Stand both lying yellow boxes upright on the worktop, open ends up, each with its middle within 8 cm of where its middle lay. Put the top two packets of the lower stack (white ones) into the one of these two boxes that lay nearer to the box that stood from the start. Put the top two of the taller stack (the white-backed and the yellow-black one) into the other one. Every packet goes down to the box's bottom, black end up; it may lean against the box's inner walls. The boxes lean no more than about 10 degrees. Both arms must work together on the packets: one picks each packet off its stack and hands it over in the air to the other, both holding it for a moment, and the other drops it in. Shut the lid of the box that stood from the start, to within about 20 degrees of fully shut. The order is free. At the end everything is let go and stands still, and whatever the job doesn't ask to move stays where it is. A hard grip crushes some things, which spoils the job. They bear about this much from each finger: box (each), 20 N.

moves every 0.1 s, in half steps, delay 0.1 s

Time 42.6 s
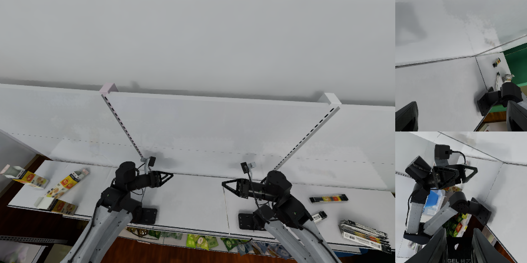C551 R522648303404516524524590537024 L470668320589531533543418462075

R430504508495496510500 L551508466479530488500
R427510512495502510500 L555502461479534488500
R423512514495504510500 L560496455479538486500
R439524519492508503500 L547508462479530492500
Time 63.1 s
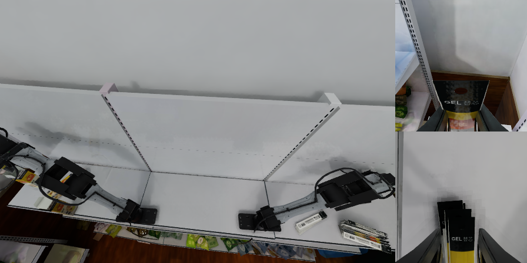C551 R701711307530595501503500400032 L279638325405531499500501600024

R494522495499498506500 L496542504
R492522495499498506500 L496558504500502500500
R494522495499498506500 L496574502
R492522495500498506500 L496576500500502500500
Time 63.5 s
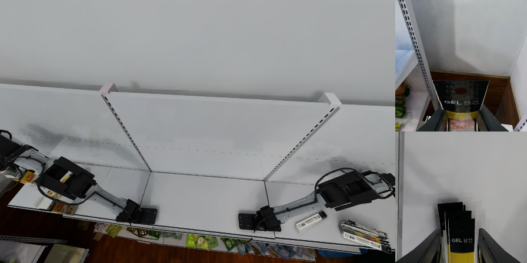C551 R701712307530595501503500400032 L278646325404529500500500600024

R494522495500498506500 L498558500500502500490
R494516497 L500554502498502498504
R494512500 L500546502
R494508502 L500542502
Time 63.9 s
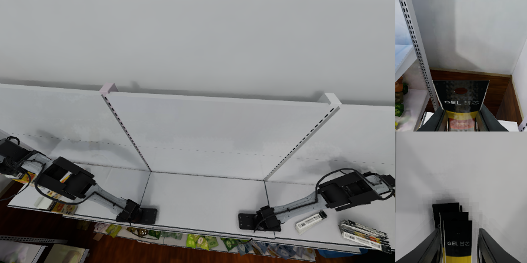C551 R701714306528596501503500400032 L277652325404529499499500600024

R494504500 L500540502500504498490
R494504500 L498536502
R494504500 L500528504500504498504
R496504500 L500526506
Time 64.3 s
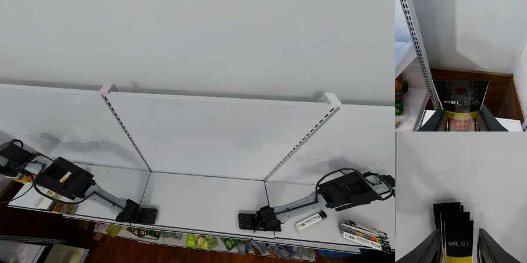C551 R700714307528596501504500400032 L277656324404529499499500600024

L500526506
L500528506
L502530506
L502524506
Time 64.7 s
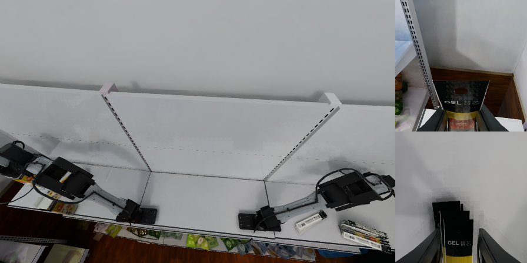C551 R700714306528596501504500400032 L277658324404529499499500600024

L502516506
L502512506500502500490
L502510504500502500504
L502512506
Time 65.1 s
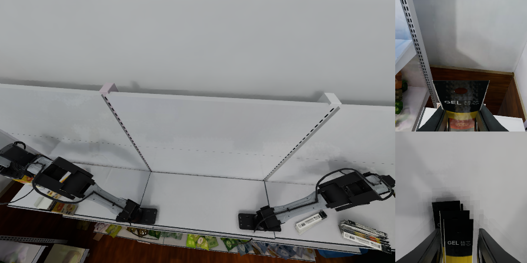C551 R700714306528596501504500400032 L277659324404529499499500600024

L502512506
L502506504500502500490
L500502504
L500500504500502500504
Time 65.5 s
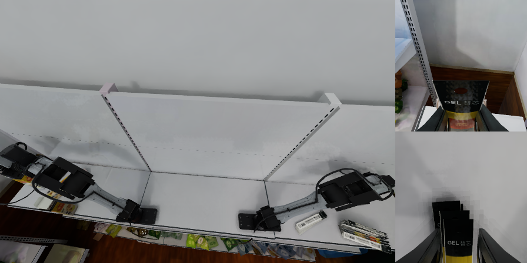C551 R700714306528596501504500400032 L277660324404529499499500600023

L500500504
hold
L500500502500502500490
L500500502500502500504
